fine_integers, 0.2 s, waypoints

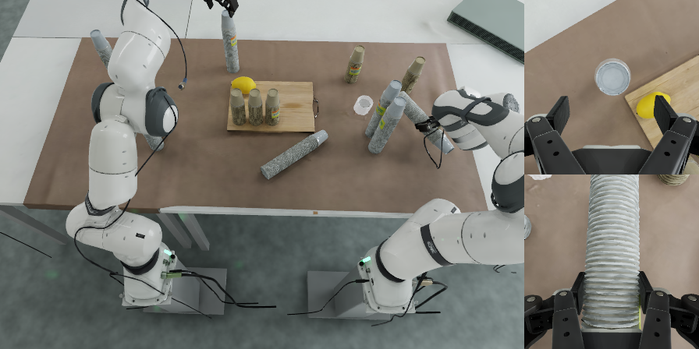R 474 -555 66, 43 27 -86, 53 -85 0, 52. L 755 171 299, 23 -13 -97, -49 -87 0, 83. Camera -272 -6 1130, 44 2 -90, 3 -100 -1
47406,-55450,6573,-27840,-8061,-7558,5201,75536,17133,29869,29517,-7741,3881,8260

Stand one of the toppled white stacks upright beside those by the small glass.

50793,-53667,11211,-28352,-9072,-5490,5129,75536,17133,29869,29520,-7765,3873,8329
